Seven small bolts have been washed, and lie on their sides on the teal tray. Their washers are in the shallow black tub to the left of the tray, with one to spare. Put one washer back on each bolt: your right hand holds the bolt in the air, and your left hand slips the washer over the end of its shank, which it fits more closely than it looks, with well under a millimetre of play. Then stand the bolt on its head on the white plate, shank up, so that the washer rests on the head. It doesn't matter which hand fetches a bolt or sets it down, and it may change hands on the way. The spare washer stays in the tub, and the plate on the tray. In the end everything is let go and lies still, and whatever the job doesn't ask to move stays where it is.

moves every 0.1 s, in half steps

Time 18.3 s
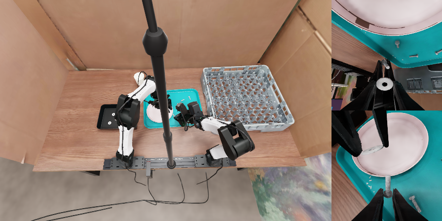C561 R514733366434565539565522573010 L506721371552580469548503588020

R494480492503494508490 L508498502
R494480492503496508491 L505496504
R494480492503496508491 L503494505
R496486493502496506491 L503492505
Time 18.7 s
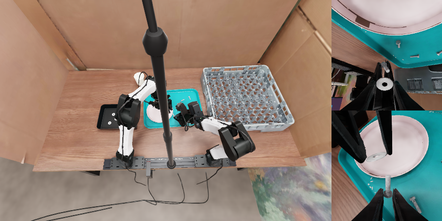C561 R513732366434564539564522574010 L507721371552579468548504588020

R497490492501496504491 L503492505
R497490492501496504491 L503494505
R496490493501496504491 L503494505
R497490492 L502496503
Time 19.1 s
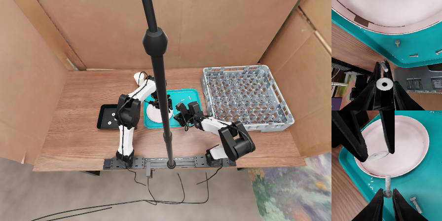C561 R513732366433563539564522574010 L507721371552579468548503588020

R498490494 L501496502
R497490492 L501496502
R497490495 L501496502
R498490494 L501496502
R498490494 L501496502
R498490494
R498490494
R498490494
